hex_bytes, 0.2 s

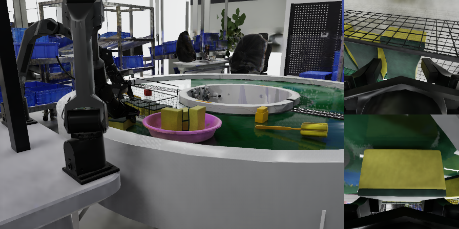R -175 297 1075, 25 64 73, -95 0 32, 51. L -210 275 1359, 43 90 5, -64 27 72, 68. Camera 327, 0 25 97, 100 0 0

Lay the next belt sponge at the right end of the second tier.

6FC80977A7A684787294379579E68C8027FE7F8309
